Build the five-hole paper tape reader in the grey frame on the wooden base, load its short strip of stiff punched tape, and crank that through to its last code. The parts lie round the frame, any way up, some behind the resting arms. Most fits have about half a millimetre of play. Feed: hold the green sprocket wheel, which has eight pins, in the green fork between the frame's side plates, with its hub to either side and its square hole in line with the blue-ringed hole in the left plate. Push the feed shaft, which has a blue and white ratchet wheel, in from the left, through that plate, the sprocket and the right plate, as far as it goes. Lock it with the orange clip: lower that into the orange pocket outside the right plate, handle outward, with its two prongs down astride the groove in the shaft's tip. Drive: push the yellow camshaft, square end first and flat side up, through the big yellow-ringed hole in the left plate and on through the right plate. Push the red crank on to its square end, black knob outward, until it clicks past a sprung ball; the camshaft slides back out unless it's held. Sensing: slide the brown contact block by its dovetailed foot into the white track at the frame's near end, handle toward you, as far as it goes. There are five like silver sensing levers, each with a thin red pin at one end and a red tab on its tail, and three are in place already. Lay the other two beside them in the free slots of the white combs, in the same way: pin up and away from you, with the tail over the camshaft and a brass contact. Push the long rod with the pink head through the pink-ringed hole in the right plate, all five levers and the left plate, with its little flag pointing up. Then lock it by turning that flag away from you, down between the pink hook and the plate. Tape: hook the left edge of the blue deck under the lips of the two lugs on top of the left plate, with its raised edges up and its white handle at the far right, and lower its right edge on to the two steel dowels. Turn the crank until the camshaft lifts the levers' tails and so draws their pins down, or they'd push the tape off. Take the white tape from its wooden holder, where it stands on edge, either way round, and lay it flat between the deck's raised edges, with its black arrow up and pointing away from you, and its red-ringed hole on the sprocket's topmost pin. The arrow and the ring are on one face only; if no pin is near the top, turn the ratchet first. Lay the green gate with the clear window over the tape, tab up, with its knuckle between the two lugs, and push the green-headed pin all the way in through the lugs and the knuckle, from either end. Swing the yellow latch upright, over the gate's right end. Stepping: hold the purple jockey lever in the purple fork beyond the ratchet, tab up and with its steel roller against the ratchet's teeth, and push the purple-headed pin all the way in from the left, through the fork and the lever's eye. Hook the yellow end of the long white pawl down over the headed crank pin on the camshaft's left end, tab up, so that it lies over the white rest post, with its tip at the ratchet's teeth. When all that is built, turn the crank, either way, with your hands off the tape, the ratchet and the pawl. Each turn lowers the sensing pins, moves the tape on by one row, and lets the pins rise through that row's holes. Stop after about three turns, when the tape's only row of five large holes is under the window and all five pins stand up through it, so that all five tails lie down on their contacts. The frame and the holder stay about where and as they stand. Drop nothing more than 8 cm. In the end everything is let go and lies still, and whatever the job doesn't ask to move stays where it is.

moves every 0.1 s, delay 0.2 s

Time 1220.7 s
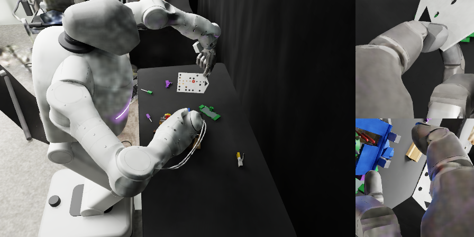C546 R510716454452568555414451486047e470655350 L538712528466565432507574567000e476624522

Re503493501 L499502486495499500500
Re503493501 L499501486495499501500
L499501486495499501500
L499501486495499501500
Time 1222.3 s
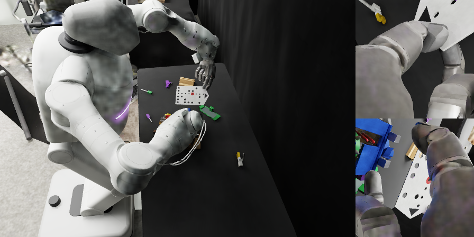C546 R510716454452568555414451486047e472651351 L536715506466543416503590544000e477627521

L499503486496499500500
L498503486496499501500
L498503486495500501500
Re502494501 L498503487495500500500
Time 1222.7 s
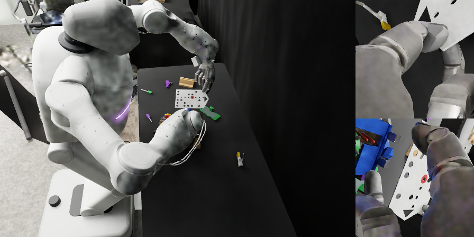C546 R510716454452568555414451486047e472651351 L535717500467538413502592539000e477628520

Re503493501 L498503487496499500500
L499502488496499500500
L499503488496500500500e499505504
L498504487496500501500e499505504
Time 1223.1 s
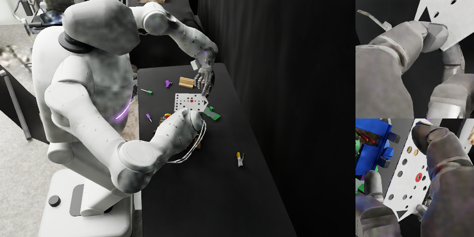C546 R510716454452568555414451486047e472650351 L534718495468532411502594534000e477630519

L498504489497499501500
L498504488497499500500
L498504487496499500500
L498504487496500500500
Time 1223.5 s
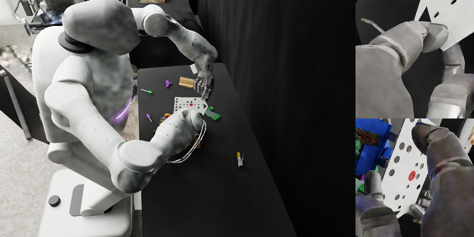C546 R510716454452568555414451486047e472650351 L533719489468527409501596529000e477632520

L498504487496500500500
L498503488496499500500
L498504490
Re502494501 L499505491498500500500
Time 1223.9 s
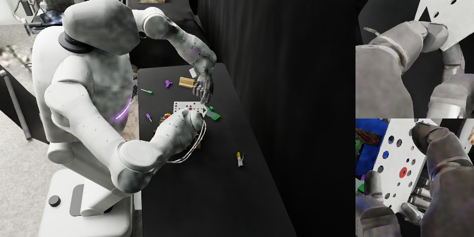C546 R510716454452568555414451486047e473649351 L532721484468522408501597523000e477634519

Re503493502 L499505492e499508504
L499505493498499500500e498506505
L499504496
L499504495
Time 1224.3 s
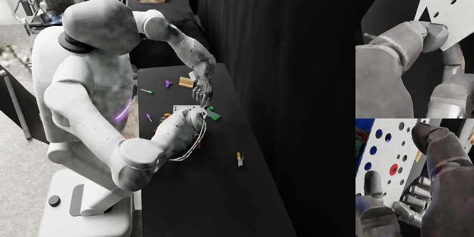C546 R510716454452568555414451486047e473648352 L532723481468520407501598521000e477636519

L500503495499500500500
L500503495
L499503496
L499502496498500500500
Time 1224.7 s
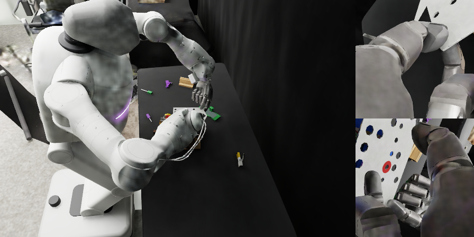C546 R510716454452568555414451486047e473648352 L532725479469519407501598520000e477638518

L500502496
L500502496
L500502497
L500502497
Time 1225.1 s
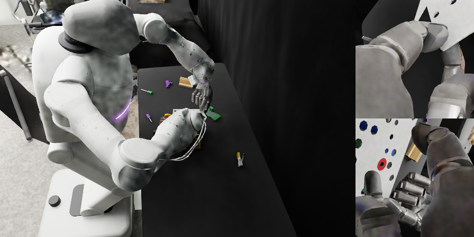C546 R510716454452568555414451486047e473648352 L531726477468518407501598518000e477639518

L500501497499499500500e499503505
Re502495501 L500501496e498504505
Re502494502 L499503499
L499503498499500500500
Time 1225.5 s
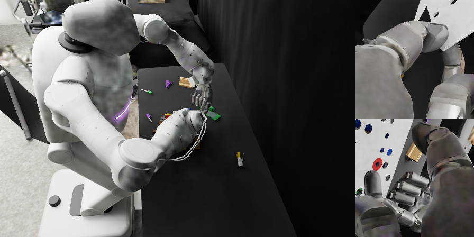C546 R510716454452568556414451486047e473647352 L531726476469517406501598517000e476640518

L499502497
L499502497
L500502498
hold
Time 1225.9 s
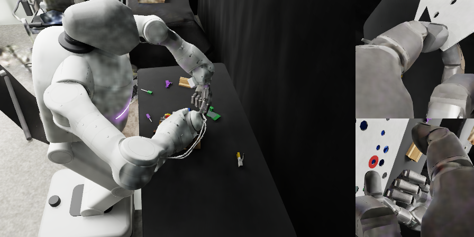C546 R510716454452568555414451486047e474646352 L531727475469516406501599516000e476641518

hold
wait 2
R499502497498500501500
R498504493495500501500
R498504492495500501500
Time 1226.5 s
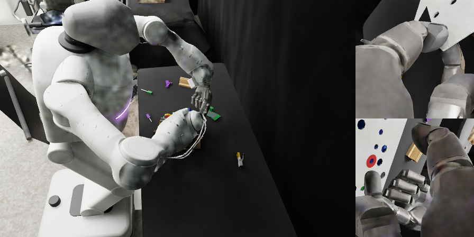C546 R510716454452568555414450486047e474646352 L531727474469516406501599516000e476641518

R499504493495500501500
R499504494495500501500
R499503495496500501500
R499502496
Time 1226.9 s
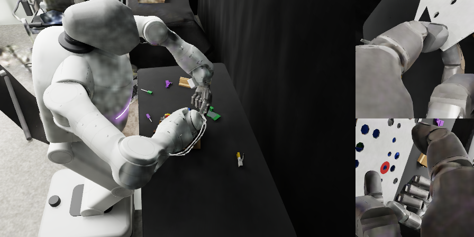C546 R509717451451572549415448490047e474645352 L531727474469516406501599516000e476641518

R499502496498500500500e503490502
R499502495497500500500e504489503
R500501497497500500500
R500502497497500501500
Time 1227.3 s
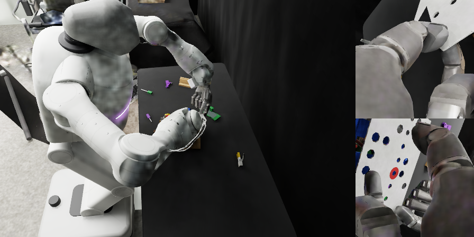C546 R508718449450573547415447492047e474643353 L531727474469516406501599516000e476641518

R500502497
R500502497498500500500
R499502496497500500500e503490503
R499502496497500501500e504488504
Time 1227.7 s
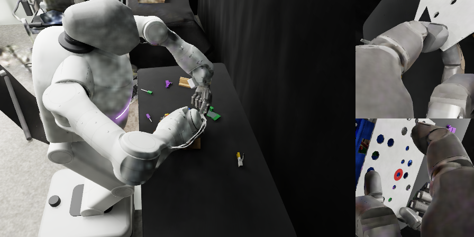C546 R508719448450574544416446494047e475641353 L531727474469516406501599516000e476641518

R500500497
R500501497498500500500
R500502497497500500500
R499502497
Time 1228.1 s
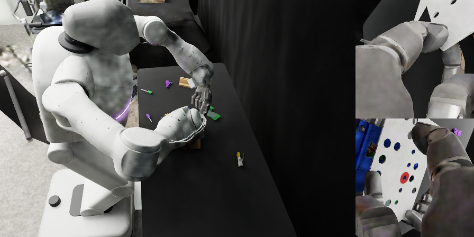C546 R508720446449575542416445496047e476638354 L531727474469516406501599517000e476641518

R499502497498500501500e503489505
R500502497e504487506
hold
hold
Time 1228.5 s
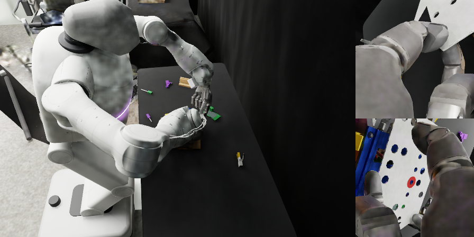C546 R507721445448576540417444498048e477636355 L531727474469516406501599517000e476641518

hold
hold
L500501500499500501500
L500503500
L499502500
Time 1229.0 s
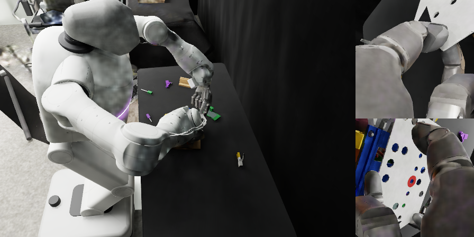C546 R508721445448576539417444498048e477635356 L531728475469516406500599516000e476642518

L499501500500501501500
L499503500499501502500
L499502499
L499502500
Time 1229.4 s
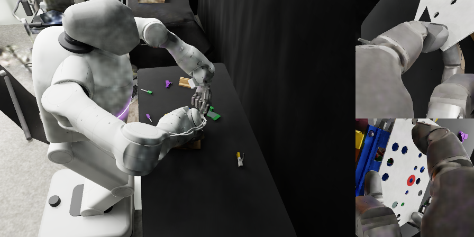C546 R508721445448576539417444498048e477635356 L531729475468515406499599516000e476644518

L500502500
L500503500
L500503500
L500504500
